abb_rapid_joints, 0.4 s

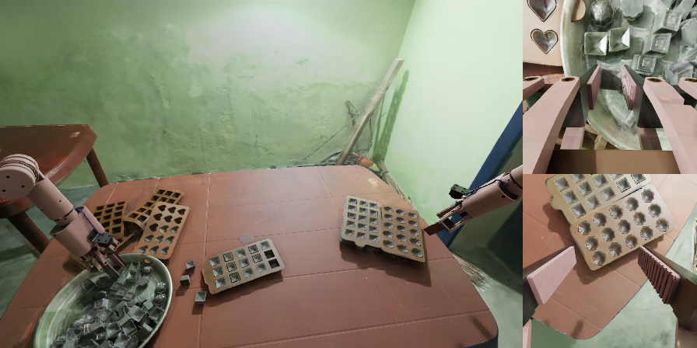R joints -73 43 125 -108 71 120 -20, 500 -442 140, 32 26 -91, 64 -77 1, 69. L joints -113 -42 121 -112 -70 85 41, 445 390 29, -2 -26 -97, -100 5 1, 23. Torso joints 40. Base. Camera 53 2 618, 81 0 -58, 0 -100 0
T_ROB_R: MoveAbsJ [-73.1,43.5,124.5,-108.0,71.1,120.4,-19.8], vmax, fine, tool0;
T_ROB_R: g_MoveTo 68.8;
T_ROB_L: MoveAbsJ [-113.5,-42.5,120.7,-111.5,-69.9,84.7,40.7], vmax, fine, tool0;
T_ROB_L: g_MoveTo 23.5;
Set_torso [39.9];
Set_base [0.0,0.0,0.0];

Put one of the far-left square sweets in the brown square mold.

T_ROB_R: g_MoveTo 68.9;
T_ROB_L: MoveAbsJ [-121.0,-41.5,120.5,-112.9,-74.8,90.3,36.6], vmax, fine, tool0;
T_ROB_L: g_MoveTo 14.0;
